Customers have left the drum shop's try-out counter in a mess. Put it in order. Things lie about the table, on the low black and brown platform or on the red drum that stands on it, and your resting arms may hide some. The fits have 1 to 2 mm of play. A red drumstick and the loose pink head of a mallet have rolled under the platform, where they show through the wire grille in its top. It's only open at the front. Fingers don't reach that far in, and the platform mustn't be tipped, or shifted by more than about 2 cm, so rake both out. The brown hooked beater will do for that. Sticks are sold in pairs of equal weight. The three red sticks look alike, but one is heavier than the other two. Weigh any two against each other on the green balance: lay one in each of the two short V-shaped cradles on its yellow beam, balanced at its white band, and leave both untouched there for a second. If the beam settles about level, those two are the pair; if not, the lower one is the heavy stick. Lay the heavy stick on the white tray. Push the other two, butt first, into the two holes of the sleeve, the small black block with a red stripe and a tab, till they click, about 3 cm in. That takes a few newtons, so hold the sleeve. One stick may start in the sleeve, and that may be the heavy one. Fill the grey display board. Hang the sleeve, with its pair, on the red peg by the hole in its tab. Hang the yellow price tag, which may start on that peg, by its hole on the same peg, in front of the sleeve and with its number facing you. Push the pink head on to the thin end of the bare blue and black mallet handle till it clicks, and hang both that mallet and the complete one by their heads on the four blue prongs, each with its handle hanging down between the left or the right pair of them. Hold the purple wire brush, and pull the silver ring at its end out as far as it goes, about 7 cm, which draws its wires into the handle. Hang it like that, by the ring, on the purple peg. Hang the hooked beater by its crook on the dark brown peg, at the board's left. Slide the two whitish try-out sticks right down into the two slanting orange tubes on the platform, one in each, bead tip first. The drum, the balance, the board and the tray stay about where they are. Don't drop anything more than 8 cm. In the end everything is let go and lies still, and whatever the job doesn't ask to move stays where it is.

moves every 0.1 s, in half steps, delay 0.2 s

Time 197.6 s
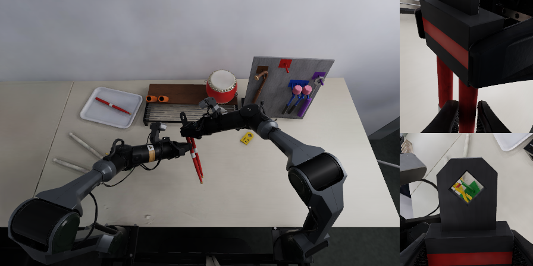C563 R484664336410543499530565569056 L489667325581546536558430458012

R498534470494488492490 L488472532506486495490
R499532472495488494490 L488472532506486495490
R499534472494488492490 L488472532506488495490
R499526477495490494490 L491476523503490495490
R499520483496492495490 L493480519503492495490
R500518484497494497490 L493484519502492496490
R499514490497494497490 L495486515503494497490
R499510493499496498490 L496490514500494497490
R499506496 L498492510500496497490
R500502500500498500490 L500496506
L500496506502498499490
L500496506
R497502497 L500496506
R497502497 L500496506
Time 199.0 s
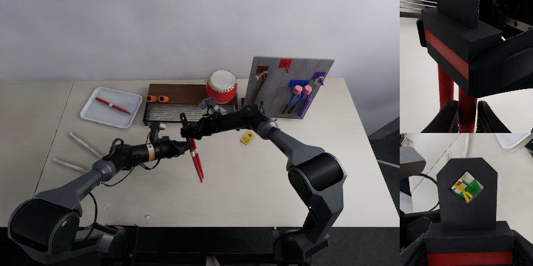C563 R483664336410543499530565570056 L489667325581545537558430458012

R497502497 L500496506
R497502497 L500496506
R497504497 L500496506
R499504496 L498498504
R500504497 L498498504
R499504496 L500498503
R499504496 L500498503
R499504496 L500498503
R500504497 L500498503
R500504497 L500498503
R500504497
R499504496
R499504496
R500504497
R500504497
R500504497
R500504497
R500504497
R500504497
R500504497
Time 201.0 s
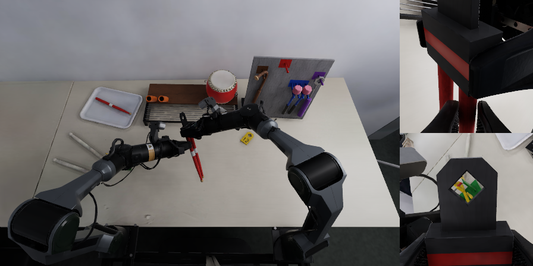C563 R483664336410543498530565570056 L489667326581545537558430458012

R500504497
R500504497
R500504497 L498498501500500500514
R502504499 L498500501500500500511
L498498501499500498508
R501498504 L500504494
R500492506 L502506490
R500492506 L504506489
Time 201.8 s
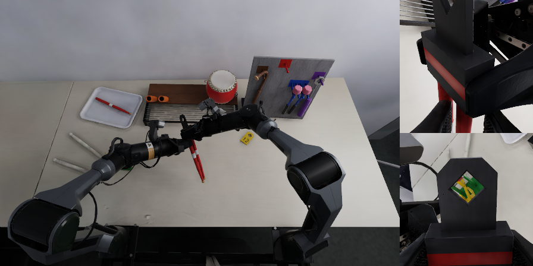C563 R484665335410544496529565570056 L488666327581544539558430458023

R500492506 L493502485
R500492506 L483498480
R498492507 L465486472
R500492506 L450476463498502501500
R540500513501520486490 L454462468510500502500
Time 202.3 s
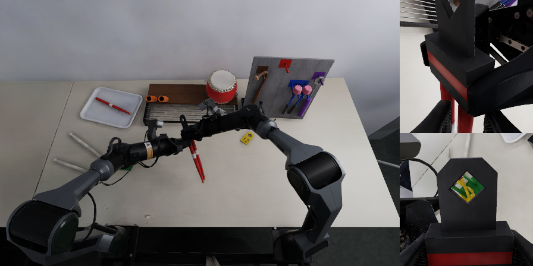C563 R484665335410544496529565570056 L486664327581544540558430458023

R579510519504536471490 L467454473523500502500
R617510529508550459490 L486440483541498505500
R637502538513560457490 L496426493555494506500
R646494541519564460490 L493414498565484508500
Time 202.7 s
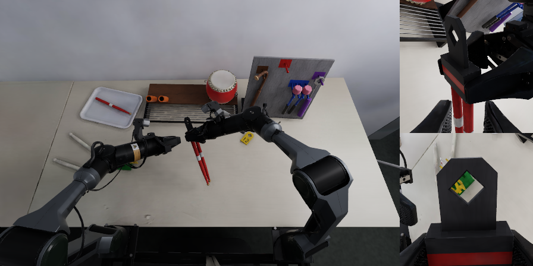C563 R493668334417556505545561566056 L479655326579539548560436452023

R647490543523564465490 L489410496566480510500
R645482550528562471490 L476412484564474514500
R643478557533562474490 L466414476561472516500
R637468565538562480490 L456432464551470520500
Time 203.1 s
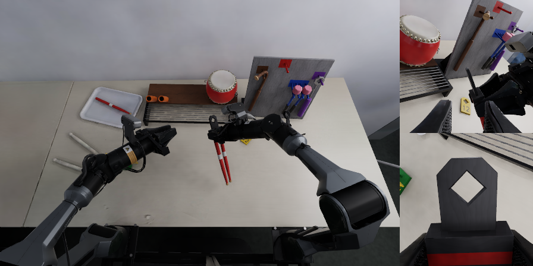C563 R515670338437571532574542552056 L476637327570518569569461440023

R632460572543560482490 L451448455542472522500
R627452578546556487490 L453476445528476524500
R623444582549554487490 L457496440518482524500
R618438586552550487490 L469522429508492528500
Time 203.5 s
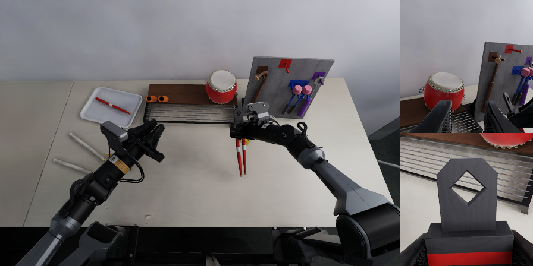C563 R536668346459570559591524534056 L468624321556503583582485445023

R615432589553548489490 L477536420502502527500
R618426592558546488490 L490544427498510525500
R619424593558546488490 L498544436497514521500
R611430584555542487490 L504536452499514517500
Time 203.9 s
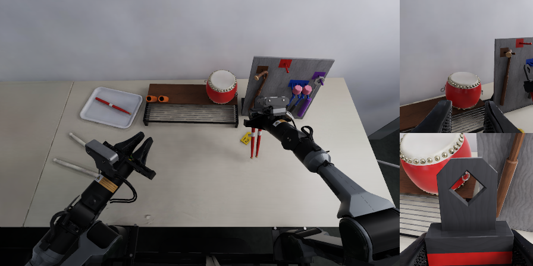C563 R553662359481555581598511516056 L462625309553505585585497447023

R602432573552536487490 L506532464499512514500
R577436560543528489490 L506524479499510508500
R557440551536520493490 L507518489500506506500
R535452538526514496490 L506514495500506506500
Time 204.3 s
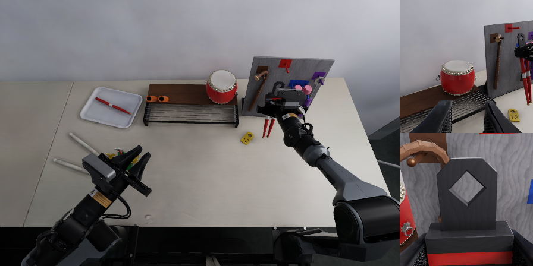C563 R568657370501537593600501499056 L462628303556509582582502443023

R522460529520508499490 L505512496501504504500
R515466521516506500490 L505512496
R514466517516506500490 L505510496
R514464514516506500490 L505510496
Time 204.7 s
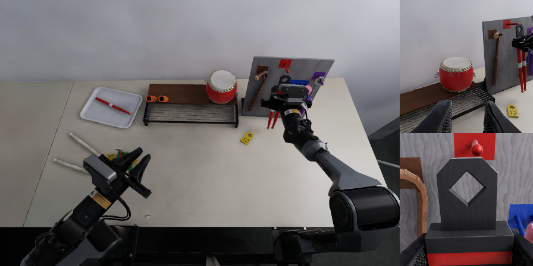C563 R571655374504532595600499496056 L462629303557511582582502443023

R513464512515506503490 L505510496
R512464511514506501490 L505510496
R513464510514506501490 L503510497
R513464510514506501490 L503510497
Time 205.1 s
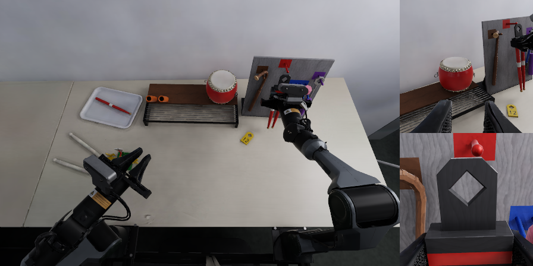C563 R571656375504532595600499496056 L462629302557511582582502443023

R513466510514506501490 L503506497
R513466510514506501490 L505502496
R513464510514506501490 L504502499
R513464510514506501490 L504502499
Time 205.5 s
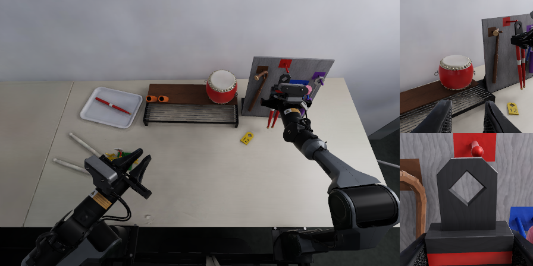C563 R571656375504532595600499496056 L462629302557511582582503443023

R513464510514506501490 L504502499
R512466508514506501490 L506502498
R512466508514506501490 L504502499
R511470507513506502490 L504502499
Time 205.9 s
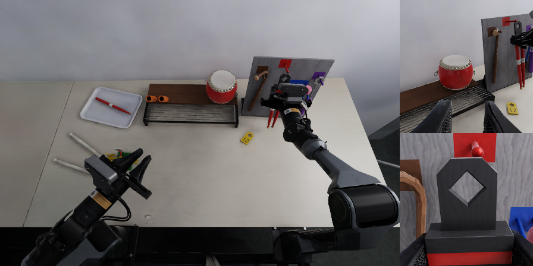C563 R571655375505531595600499496056 L462630302557511582582503443023

R510474505510504502490 L504502499
R510476505510504502490 L506502498
R510476505510504502490 L506502498
R510476505510504502490 L504502499
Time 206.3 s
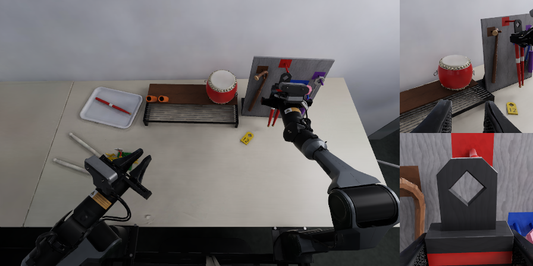C563 R571654375505530595600499495056 L463630302557511581582503442023

R508476506508504501490 L504502499
R508476506508504501490 L504502499
R507476505508504501490 L504502499
R507480505508504501490 L504502499
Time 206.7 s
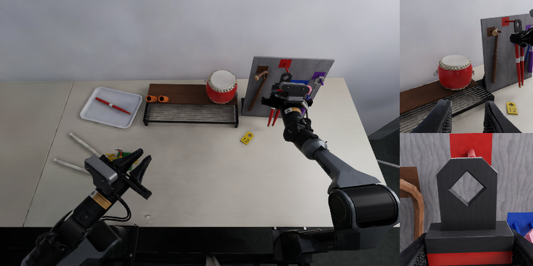C563 R572654376505530595600499495056 L463630302557511581582503442023

R508480503508504501490 L504502499
R507480505508502501490 L504502499
R507480505508502501490 L504502499
R507480505508504501490 L504502499
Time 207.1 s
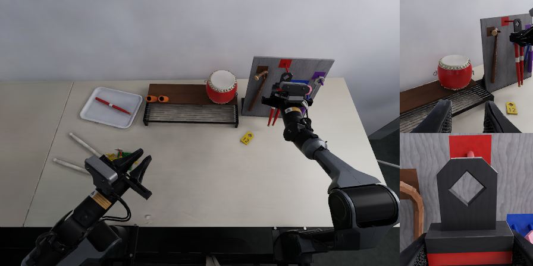C563 R572654376505530595600499495056 L463630302557511581582503442023

R508480503508504501490 L504502499
R508480503508504501490 L504502499
R509472508513504502490 L504502499
R512464511515506503490 L504502499
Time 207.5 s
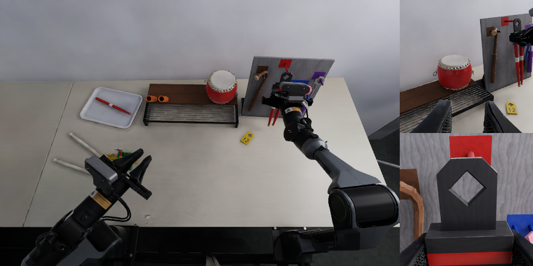C563 R572654376505529595600499495056 L463630302557511581581503442023

R512462511515506503490
R512466508514506501490
R511472507511504501490
R510478505510504502490
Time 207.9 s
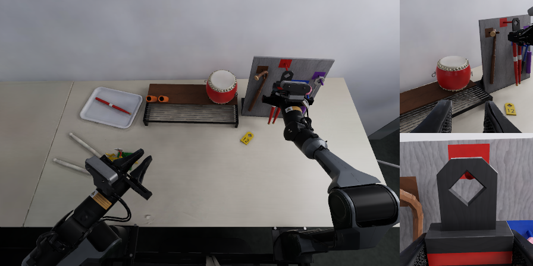C563 R572652377506527596600500494056 L463630302558511581581503442023

R507486505507504502490
R503490503503502500490
R501494502
R501494502
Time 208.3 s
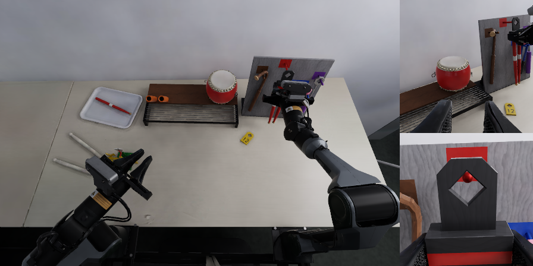C563 R572652377506527596600500494056 L463630302558510581581503441023

R501492502
R503492503
R504490502
R504490502
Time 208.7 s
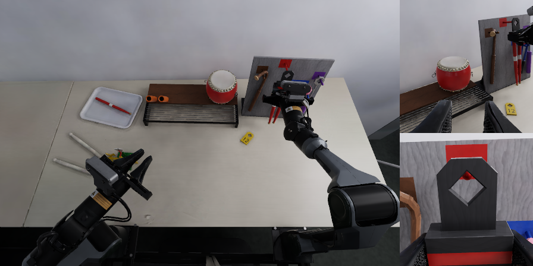C563 R572652377506527596600499493056 L463630302558510581581504441023

R504488502
R501488502
R501488502
R504488502
R504488502
R504488502
R503488503
R504488502
R504488502
R504488502
R501488502
R501488502
R501488502
R504488502
R504488502
R504488502
R504488502
R504488502
R501488502
R501488502
R503484503
R504478505507502502490
R504478505507502502490
R504480505507502502490
R501488502504500502490
R498494501
R498494501
R501492502
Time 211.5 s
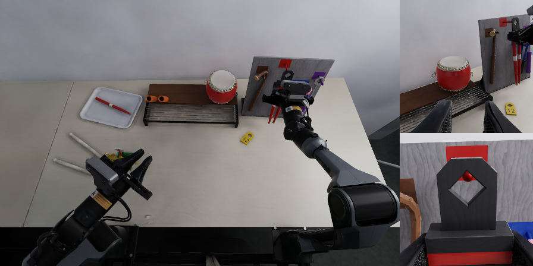C563 R572652377506527596600500494056 L463630302558510581581504441023

R501492502
R501492502
R503492500
R501492502
R501490502
R503490500
R503490500
R503490500
R503490500
R503490500
R503492500
R503492500
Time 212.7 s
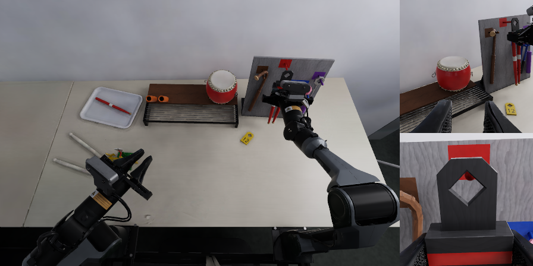C563 R572652377506527596600500494056 L463630302558510581581504441023

R503492500
R503494500
R503494500
R503494500
R503494500
R503494500
R503494500
R501496502
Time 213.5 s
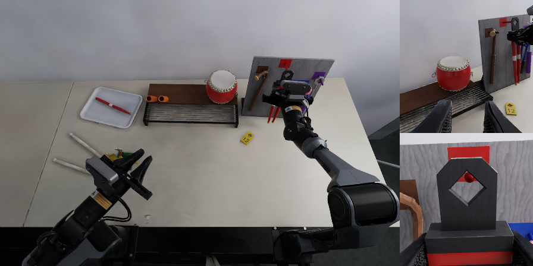C563 R572652377506526596600500494056 L463630302558510581581504441023

R500496500
R502496499
R500496500
R502496506
R505494512
R505494515
R504496517
R503498519
R501498517
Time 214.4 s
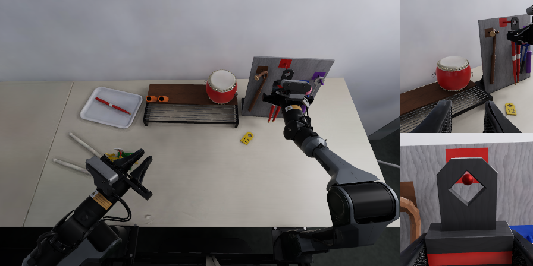C563 R573652378506526596600500494056 L463630302558510581581504441023

R503498519
R503498519
R501498517
R501498517
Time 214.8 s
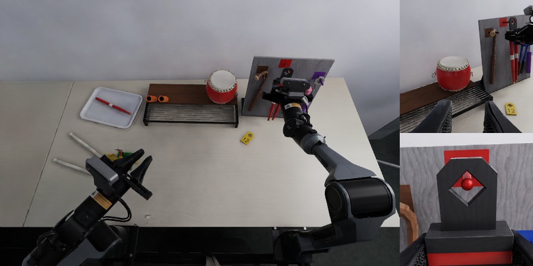C563 R573652381506525596600500494056 L463630302558510581581504441023

R501500520
R501500517
R501502517
R500502518
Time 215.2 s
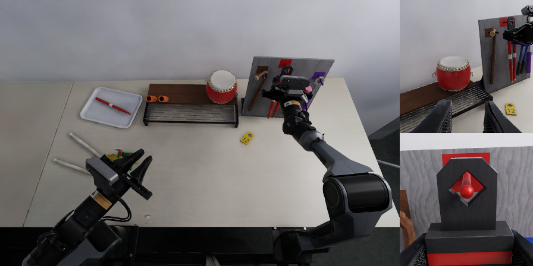C563 R573652383506525597600500493056 L463630302558510581581504441023

R501500517
R501500517
R503502519
R501502517
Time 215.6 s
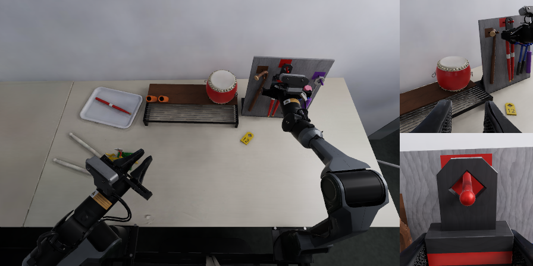C563 R573653386506525597600500493056 L463630302558510581581504441023

R500504516
R499506514
R499504511
R501500507
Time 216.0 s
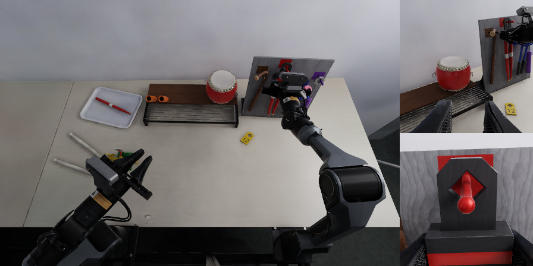C563 R573654388506525597600500493056 L463630302558510581581504441023

R501498504
R501496504
R500496503
R500496503
R500496503
R501496504
R500496503
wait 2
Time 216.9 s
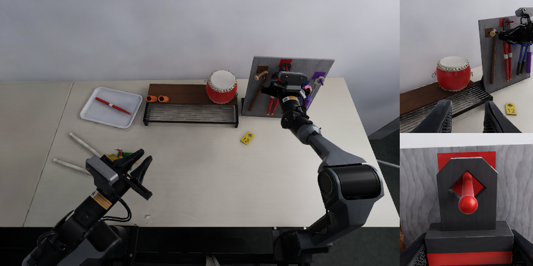C563 R573654389506525597600500494056 L463630302558510581581504441023

hold
R501500502500500500514
R501500502500500500510
R501500502500500500508
hold
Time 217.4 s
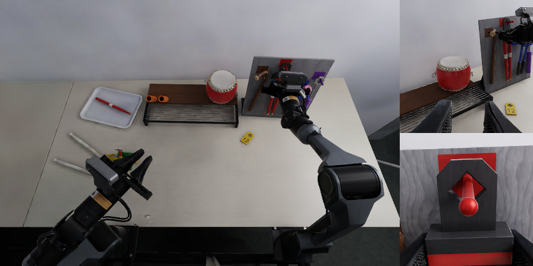C563 R573654389506525597600500494066 L463630302558510581581504441023

hold
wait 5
R498496476
R495492451
R488496437495498504500
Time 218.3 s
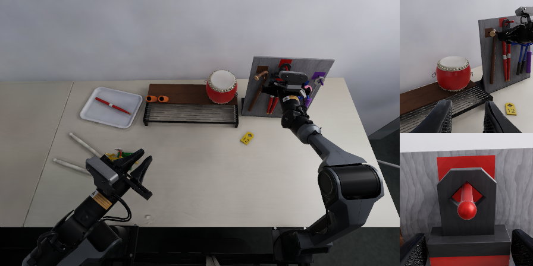C563 R573654388506525597600500494066 L463630302558510581581504441023

R481498435494498508500
R456522448481492521500
R437550459469488532500
R422580464453488540500
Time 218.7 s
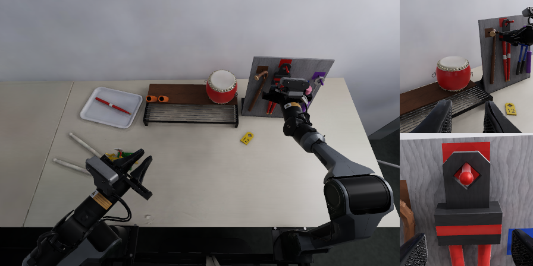C563 R571654380504529596600503495066 L463630302558510581581504441023

R415594462444488542500
R417596455438492542500
R423600447436498542500
R434600435432504534500
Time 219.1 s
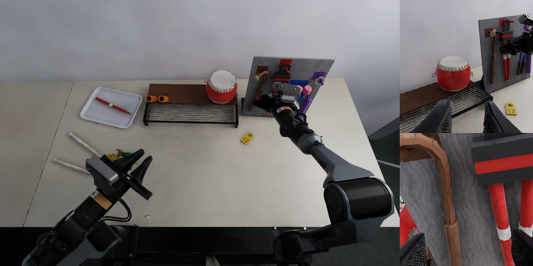C563 R559668374489554584597524497066 L463630302558510581581504441023

R443596427430510528500
R458588417429516518500
R466582411428520514500
R481572403429524506500
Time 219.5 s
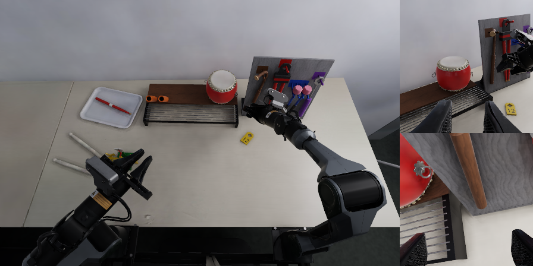C563 R550683363481578559591537480066 L463630302558510581581504441023

R491564400429528500500
R504552397431532493495
R511544396433536486495
R516530410445532484500
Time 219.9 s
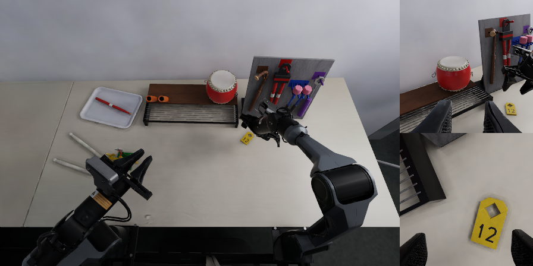C563 R548693348486595528585526454063 L463630302558510581581504441023

R516520423454528484500
R513512444470520486500
R508506459478514490500
R505504475486506493500
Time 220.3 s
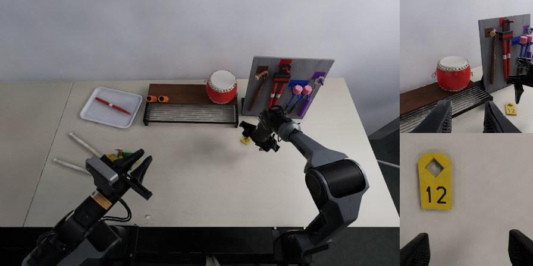C563 R551697337496600505576506436061 L463630302558510581581504441023

R501502483492502497500
R498502488
R497502490
R497502490
